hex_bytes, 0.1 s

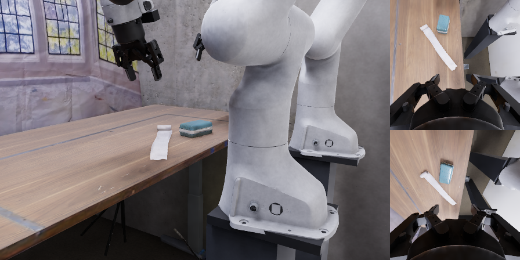R 52 28 1244, -22 88 -43, 87 -2 -49, 85. L -135 72 927, 25 93 27, 82 -6 -57, 85. Camera 313, 0 23 97, 100 0 0

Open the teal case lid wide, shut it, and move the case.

8107C781D7EF7737E40048737B187F7F586382D007
